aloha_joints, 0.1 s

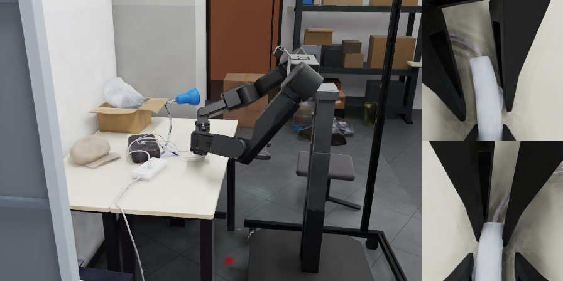R joints -50 28 66 -53 -7 69 -17, 445 -116 18, -14 77 -62, 99 17 -2, 29. L joints 37 -3 -40 58 18 -61 -40, 440 -86 22, -1 -68 -74, -100 3 -2, 14. Camera 137 1838 802, 13 -93 -34, -99 -14 0
[0.653, -0.057, -0.701, 1.013, 0.312, -1.056, -0.693, 0.14, -0.873, 0.488, 1.145, -0.918, -0.118, 1.210, -0.299, 0.29]

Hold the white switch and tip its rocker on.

[0.632, -0.059, -0.701, 1.033, 0.330, -1.066, -0.699, 0.00, -0.888, 0.496, 1.149, -0.898, -0.097, 1.202, -0.308, 0.28]
